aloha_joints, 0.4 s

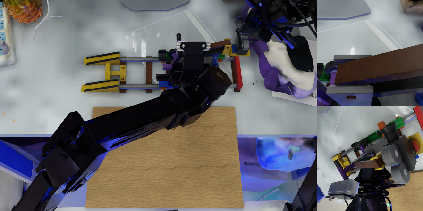R joints 2 108 117 -78 -26 38, 419 -207 232, 27 42 -87, -46 -74 -50, 0. L joints -57 134 101 -9 -46 -32, 431 -105 75, 87 -3 -49, -3 -100 1, 22. Camera -5 -2 855, 37 -2 -93, -4 -100 1
[-0.992, 2.333, 1.756, -0.149, -0.807, -0.561, 0.25, 0.041, 1.893, 2.035, -1.361, -0.451, 0.668, 0.00]

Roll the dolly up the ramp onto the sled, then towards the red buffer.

[-1.012, 2.375, 1.839, -0.209, -0.824, -0.587, 0.00, 0.041, 1.893, 2.036, -1.361, -0.451, 0.668, 0.00]
